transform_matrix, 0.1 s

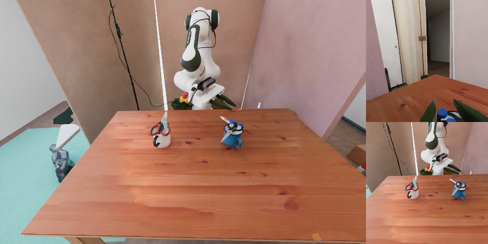R 534 50 179, 66 72 -23, 72 -69 -8, 35. Camera 1112 -184 490, -83 1 -55, 3 100 -4
matrix: 0.215 0.723 0.657 0.534 0.116 -0.687 0.718 0.050 0.970 -0.078 -0.231 0.179; gripper: 0.035

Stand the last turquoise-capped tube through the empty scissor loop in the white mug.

matrix: 0.346 0.692 0.634 0.527 0.204 -0.715 0.669 0.056 0.916 -0.103 -0.388 0.188
